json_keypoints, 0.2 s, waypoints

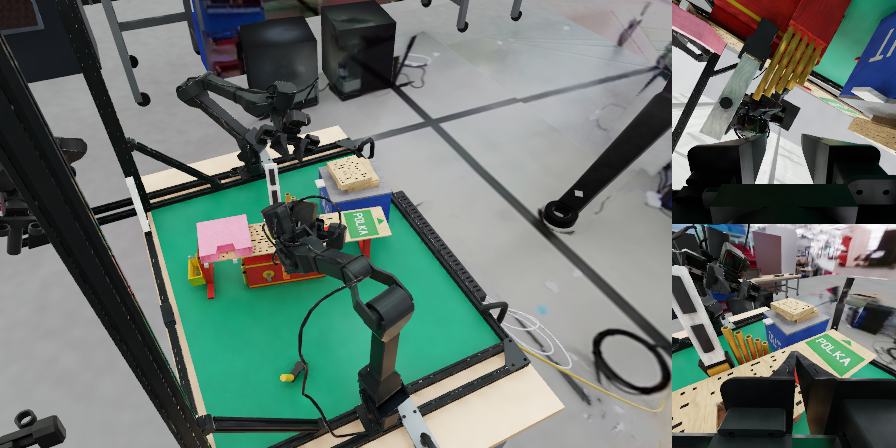R 33 -25 213, 64 69 -33, 74 -68 0, 0. L 61 202 228, -13 -97 -20, 88 -2 -47, 34. Camera -272 -810 1052, 29 64 -71, 91 -41 0
{"right": {"points": [-43.6, -108.8, 252.4, 25.7, -18.6, 212.8, 40.5, -32.1, 212.8]}, "left": {"points": [76.5, 318.2, 252.4, 85.0, 201.2, 215.6, 37.8, 202.0, 241.1]}}

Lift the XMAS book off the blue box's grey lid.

{"right": {"points": [5.2, -73.6, 254.9, 84.7, 8.2, 216.3, 97.6, -7.0, 215.9]}, "left": {"points": [111.2, 334.1, 228.7, 121.2, 216.3, 194.8, 82.8, 214.5, 232.4]}}
